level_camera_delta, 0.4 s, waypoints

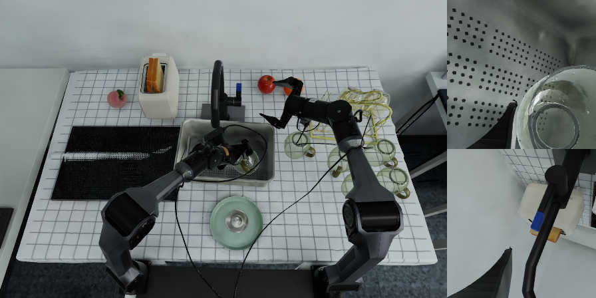R 129 675 482, -70 45 56, -39 41 -82, 99. L 36 837 372, 46 81 37, 81 -55 21, 87. Camera 937, -2 91 42, 100 2 0

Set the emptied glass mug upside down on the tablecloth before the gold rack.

R515496427495499479501 L508461494474488467459
